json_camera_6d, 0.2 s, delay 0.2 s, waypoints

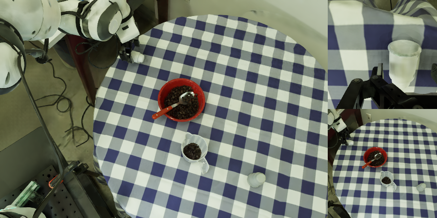R -112 -210 1040, 15 41 90, 28 -89 36, 74. Camera 928, 0 -36 -93
{"arm": {"position": [-0.112, -0.210, 1.040], "rotation": [-0.948, -0.202, 0.247, 0.283, -0.890, 0.358], "gripper": 0.074}}

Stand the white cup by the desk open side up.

{"arm": {"position": [-0.112, -0.202, 1.041], "rotation": [-0.888, -0.109, 0.447, 0.286, -0.892, 0.350], "gripper": 0.074}}
